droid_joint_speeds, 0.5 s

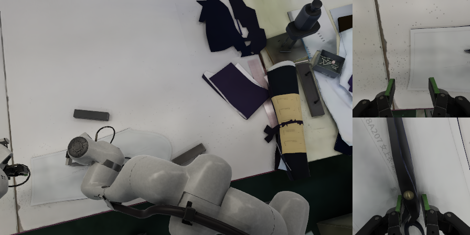R joints 55 41 -1 -98 2 140 -19, 394 235 17, 0 0 -100, 96 -28 0, 35. L joints 5 0 26 -143 0 144 34, 399 545 127, 0 0 -100, -1 -100 0, 62. Camera 161 -23 1267, 27 -6 -96, -23 -97 0

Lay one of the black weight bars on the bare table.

[-0.01, -0.14, 0.00, -0.08, 0.00, -0.05, -0.02, 0.45, 0.00, 0.00, 0.00, 0.00, 0.00, -0.01, 0.00, 0.32]
